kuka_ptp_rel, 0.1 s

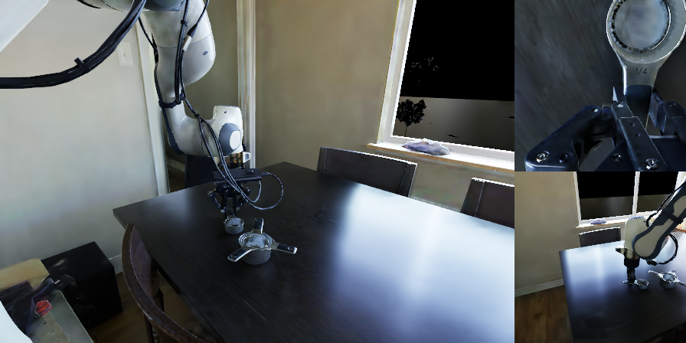R joints 2 43 11 -109 -16 151 -34, 598 148 20, 0 0 -100, -85 53 0, 26. Camera 62 -415 433, 73 61 -32, 64 -76 1

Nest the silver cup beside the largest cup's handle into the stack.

PTP_REL {A1 -1.71, A2 -2.74, A3 1.33, A4 -1.90, A5 0.18, A6 -0.73, A7 -1.95}
GRIP(0.0)
